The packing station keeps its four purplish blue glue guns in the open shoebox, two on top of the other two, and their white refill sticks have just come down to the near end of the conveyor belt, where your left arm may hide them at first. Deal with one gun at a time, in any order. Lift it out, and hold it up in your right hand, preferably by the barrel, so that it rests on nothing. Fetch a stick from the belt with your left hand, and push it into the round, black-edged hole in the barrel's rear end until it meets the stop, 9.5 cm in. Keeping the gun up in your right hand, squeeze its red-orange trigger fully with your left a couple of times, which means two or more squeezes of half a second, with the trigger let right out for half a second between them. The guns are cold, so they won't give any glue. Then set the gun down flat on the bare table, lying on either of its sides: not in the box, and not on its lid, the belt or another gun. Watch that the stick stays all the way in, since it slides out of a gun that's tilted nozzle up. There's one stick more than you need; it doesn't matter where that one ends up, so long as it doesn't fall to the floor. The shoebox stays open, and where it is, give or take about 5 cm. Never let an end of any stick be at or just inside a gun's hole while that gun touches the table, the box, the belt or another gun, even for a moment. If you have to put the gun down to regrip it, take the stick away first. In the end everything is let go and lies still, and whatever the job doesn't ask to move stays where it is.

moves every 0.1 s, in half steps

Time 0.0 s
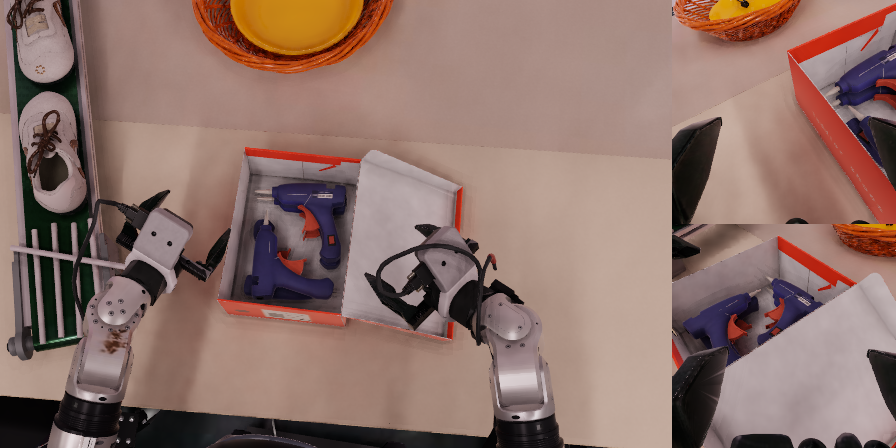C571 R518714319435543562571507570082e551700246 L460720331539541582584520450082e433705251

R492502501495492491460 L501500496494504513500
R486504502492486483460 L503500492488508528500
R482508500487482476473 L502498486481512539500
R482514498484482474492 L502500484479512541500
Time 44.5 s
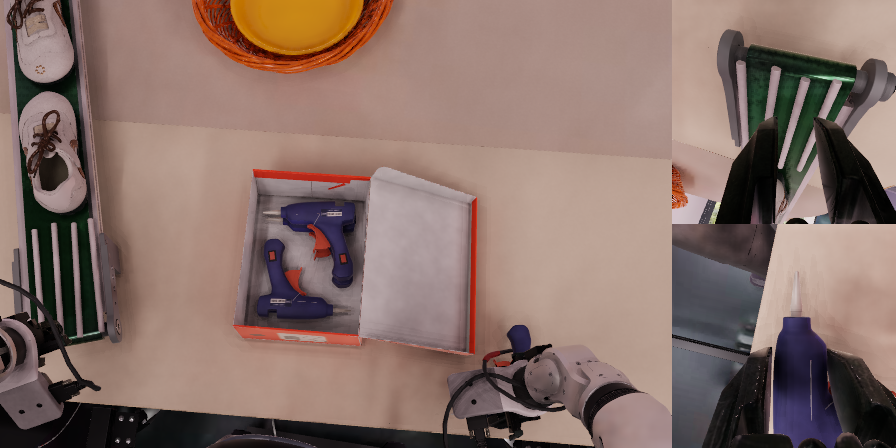C571 R547742275471595489487507599030e565660255 L416720295504593536406516471018e414649244

R496520497497500506490 L475508497511506519500
R496516499499502506490 L474514487504504518500
R496512499499502506490 L478516483500502514500
R497510496 L478518483502504516500
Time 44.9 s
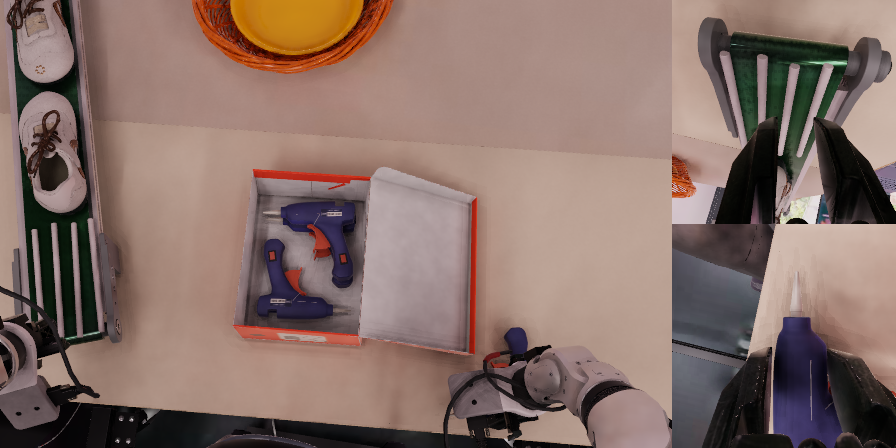C571 R547745275469594488487508599030e565663256 L414720296498591542404510475018e414648243

R496510497 L478520483503506520500
R497510496499500504490 L478522483505506524500
R496506497 L480518483503504520500
R497502496 L486514484500500512500
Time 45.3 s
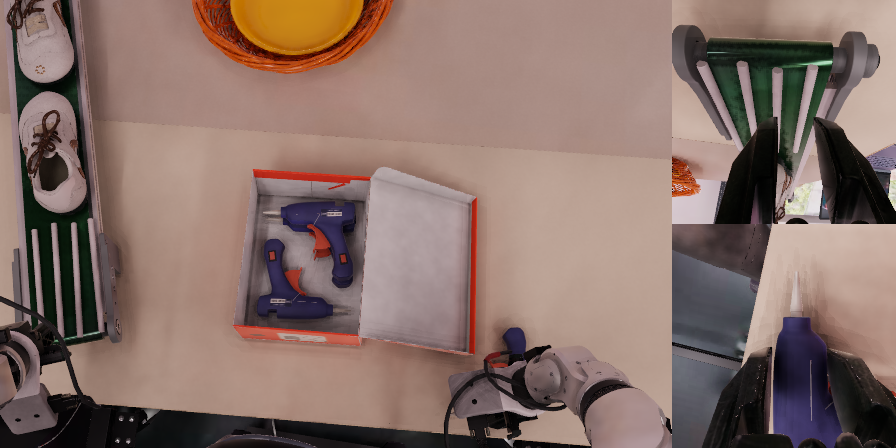C571 R547746275468594489486507599030e565665257 L412721296492588547402502479018e414648242

R497500496 L488510483495498507500
R497502494 L488510483495498505500
R497502494 L490510483494498503500
R497502494 L490510485494498503500
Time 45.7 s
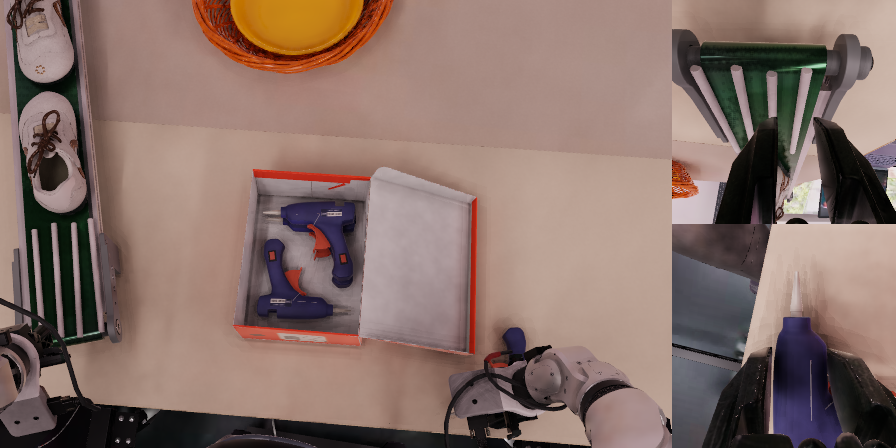C571 R547746275467594489487507599030e565665257 L411722295490588547402500479018e414648242

R497500494 L492506489
R497500496 L495504493
R499502496 L497504494
L497502496
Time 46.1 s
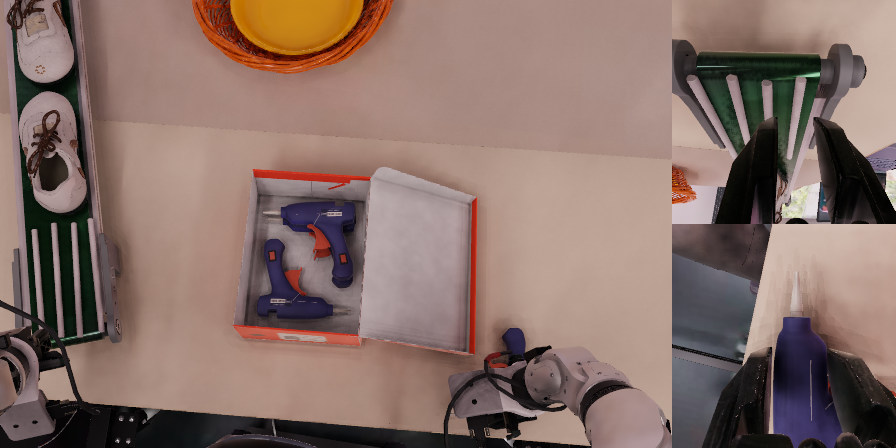C571 R547746275467594489487507599030e565665257 L411723294490589545402499479018e414648242

hold
hold
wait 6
R500500500500500500514
R500500500500500500514
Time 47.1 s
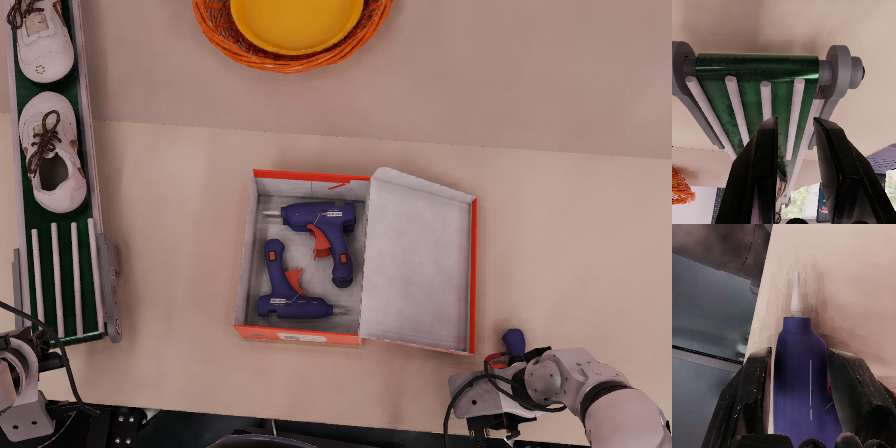C571 R547747275467594489487507599036e565665257 L411723294489589545402499479018e414648242

R500500500500500500512
hold
hold
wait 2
R500468500 L495514509
